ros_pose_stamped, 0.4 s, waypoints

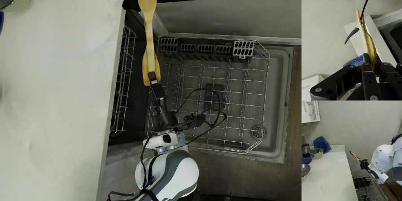R 597 219 30, 95 30 4, -7 35 -93, 12. Camera 455 0 856, 8 25 -96, 3 -97 -25
pose: {position: {x: 0.5973, y: 0.2185, z: 0.0299}, orientation: {x: -0.475, y: 0.504, z: -0.316, w: 0.648}}
gripper: {position: 0.0115}

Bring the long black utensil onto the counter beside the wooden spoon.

pose: {position: {x: 0.5585, y: 0.2480, z: 0.1330}, orientation: {x: -0.460, y: 0.438, z: -0.335, w: 0.696}}
gripper: {position: 0.0000}
